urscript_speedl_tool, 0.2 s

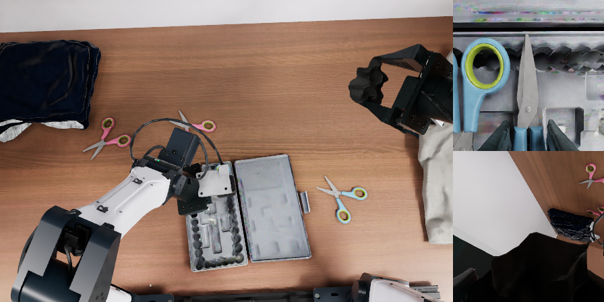R 231 509 306, -54 60 59, -38 46 -81, 68. L -47 857 214, 40 92 4, 16 -2 -99, 25. Camera 896, 0 93 36, 100 0 0

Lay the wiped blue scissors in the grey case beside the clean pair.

speedl(in_tool([0.000, 0.000, 0.000, 0.00, 0.00, 0.00]), a=5) # right
rq_move(178) # right
speedl(in_tool([0.000, 0.003, 0.001, 0.00, 0.00, 0.00]), a=5) # left
rq_move(255) # left
